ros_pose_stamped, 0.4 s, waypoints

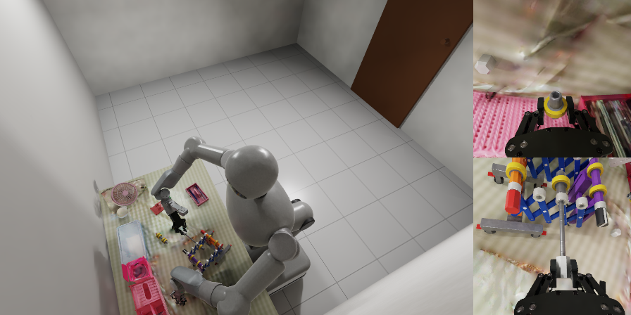R 356 -205 147, -15 75 -65, 86 43 29, 18. L 497 110 67, 23 10 -97, -36 93 1, 29. Camera 327 463 1615, -26 -56 -79, -90 43 0
right_pose: {position: {x: 0.3564, y: -0.2054, z: 0.1475}, orientation: {x: -0.428, y: -0.801, z: -0.323, w: 0.266}}
right_gripper: {position: 0.0177}
left_pose: {position: {x: 0.4967, y: 0.1104, z: 0.0672}, orientation: {x: -0.183, y: 0.975, z: 0.026, w: 0.122}}
left_gripper: {position: 0.0293}

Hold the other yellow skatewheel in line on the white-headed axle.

right_pose: {position: {x: 0.3565, y: -0.2054, z: 0.1475}, orientation: {x: -0.428, y: -0.801, z: -0.323, w: 0.265}}
right_gripper: {position: 0.0115}
left_pose: {position: {x: 0.4503, y: 0.1202, z: 0.1411}, orientation: {x: -0.030, y: 0.991, z: 0.006, w: 0.128}}
left_gripper: {position: 0.0000}
